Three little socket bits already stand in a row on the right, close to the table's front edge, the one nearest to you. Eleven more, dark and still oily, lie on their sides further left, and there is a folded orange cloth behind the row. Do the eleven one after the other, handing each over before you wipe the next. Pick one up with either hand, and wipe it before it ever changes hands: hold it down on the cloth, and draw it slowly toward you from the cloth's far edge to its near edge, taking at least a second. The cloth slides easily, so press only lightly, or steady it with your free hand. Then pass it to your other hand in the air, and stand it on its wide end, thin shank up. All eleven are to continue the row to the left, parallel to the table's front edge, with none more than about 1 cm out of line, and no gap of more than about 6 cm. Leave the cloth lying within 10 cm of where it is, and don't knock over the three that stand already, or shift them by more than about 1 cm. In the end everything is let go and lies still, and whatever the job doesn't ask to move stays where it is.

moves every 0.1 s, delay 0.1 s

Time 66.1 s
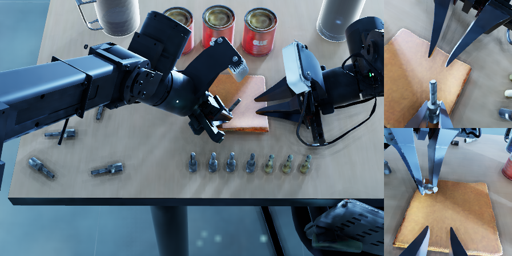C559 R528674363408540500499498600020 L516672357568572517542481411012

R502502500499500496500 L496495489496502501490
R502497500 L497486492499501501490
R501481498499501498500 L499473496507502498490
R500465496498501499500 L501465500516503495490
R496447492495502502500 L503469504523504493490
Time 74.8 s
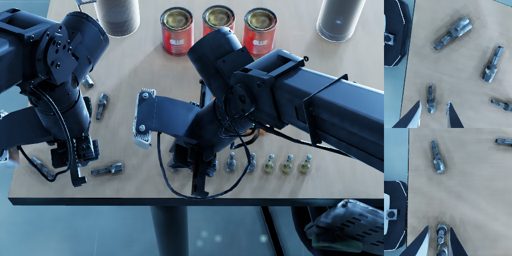C559 R494668336450586506509498600020 L462666336499600501476499597028

R503469501500499503500
R508468504500498505500
R524479515500497511500 L510501500
R535489524500495517500 L519502499
R548496535500494523500 L526509499
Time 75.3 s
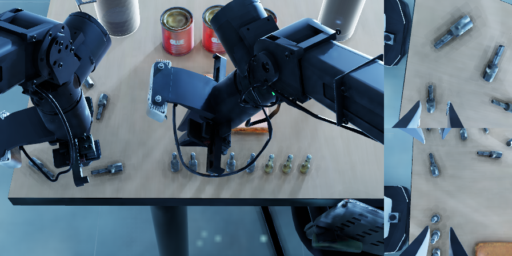C559 R500657341442581506509499600020 L464666336499600500475499597028

R552498539502492527500 L527515500
R550506537502492528500 L517521502
R546510533503492527500 L507524504
R532518522502493521500 L501520504
R521522513502494516500 L500515503
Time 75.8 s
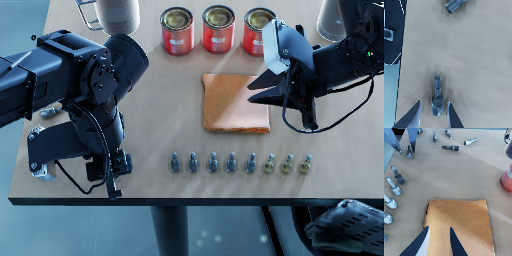C559 R524661360417556503504500600020 L472674335499600499476500597028

R507519504501495510500 L501506503502500500486
R500516499501497506500 L501505503501500500486
R497507498500499503500 L501504502500500500478
R497501499500499503500 L500504501500500500485
R497498498 L500494501500500500489
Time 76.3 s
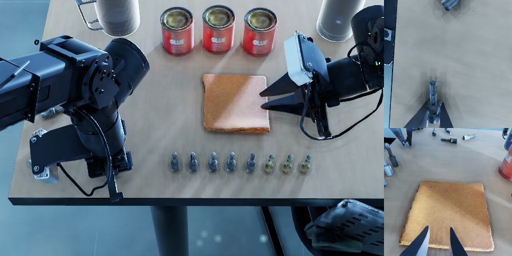C559 R530671364411546501500499600020 L472676335499600500476500597012

R497498497 L499484501500500500490
R498497498 L502470503502505499490
R497496498 L505460505503510498490
R498497498 L514466513507524495490
R499499498 L520477518510536494490
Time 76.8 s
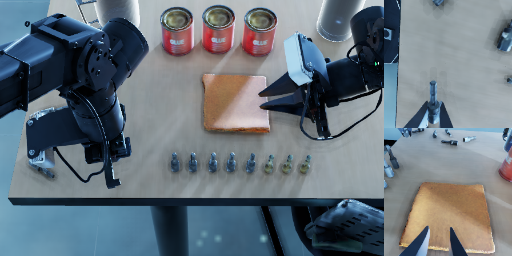C559 R529670363410544500500500600020 L473667338501600503483497598012

L527488524516548494490
L533492531520554494490
L535495534524557496490
L535494535527558497490
L536493536530557500490
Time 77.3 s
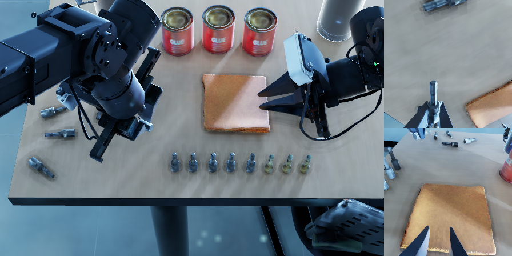C559 R529670363410544500499500600020 L485664349518596520552473581012

L536493536533556502490
L537491537536554505490
L536489538538553506490
L536491538541551509490
L536493537543548510490
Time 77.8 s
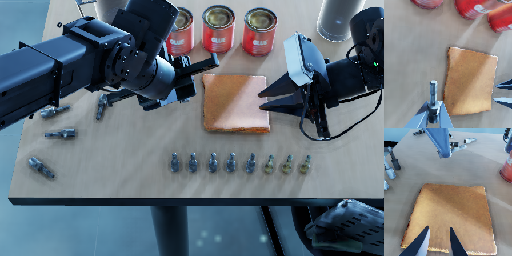C559 R529670363410544499499500600020 L501665365539584539591459498012

L535497535542543511490
L533498533540538511490
L525498526532528508490
L518496519524519506490
L512492512515510502490
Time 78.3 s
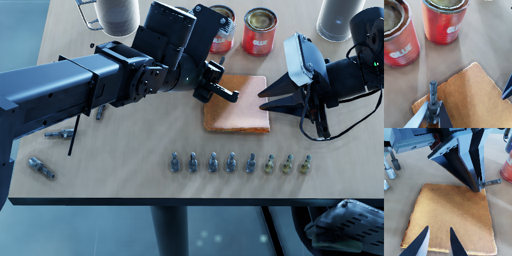C559 R529670363410544499499500600020 L512671377553568551575491434012

L508489508509505499490
L506488505505502498490
L505489504504502498490
L504490504504501498490
L504490504504501498490
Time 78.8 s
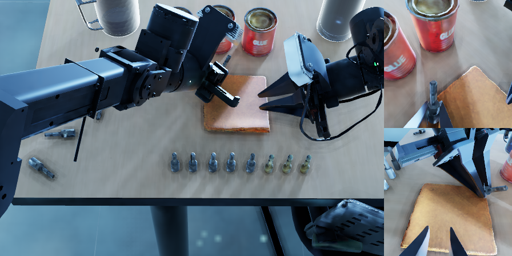C559 R529670363410544499499500600020 L514671378554566552571497430012

L504490504503501498490
L503492502
L502493502
L501496501
L501496501
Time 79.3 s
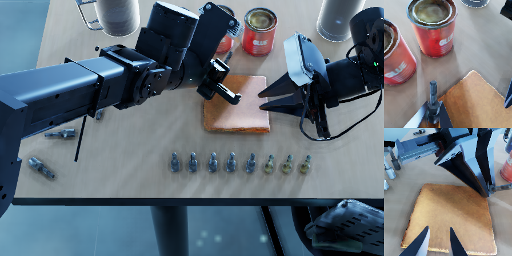C559 R529670363410544499499500600020 L515670379556564553570498429012

L501497501
L501497501
L500498500
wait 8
R500503501 L500502500
R499507501 L501505500
R500513501 L501509500
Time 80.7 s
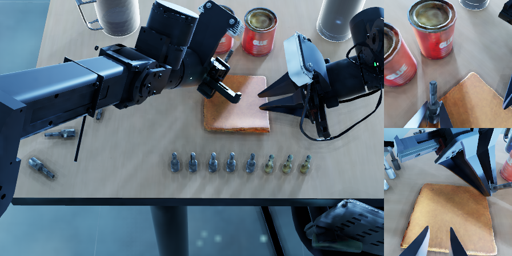C559 R529670363410544499499500600020 L515669379556563554570498429012

R500517500 L501514500
R500514500 L501516500
R500509501 L501516499
R501509501 L501511497499501501490
R502508500 L501508495498502501490
